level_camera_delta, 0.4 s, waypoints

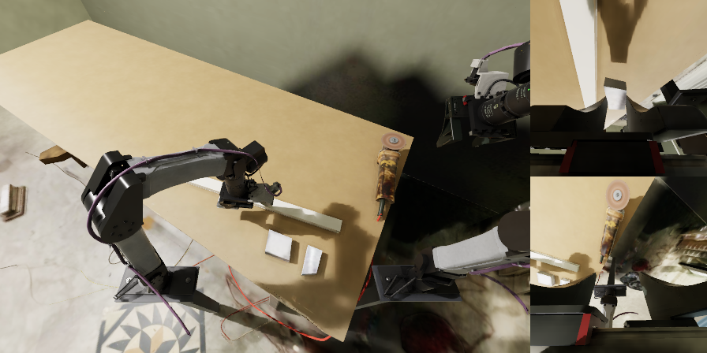R 489 424 400, 1 88 47, 100 -1 0, 87. L -121 650 349, 2 100 2, -13 2 -99, 34. Camera 738, -1 82 57, 100 1 0

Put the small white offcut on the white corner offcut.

R500500500 L557512450497436502466
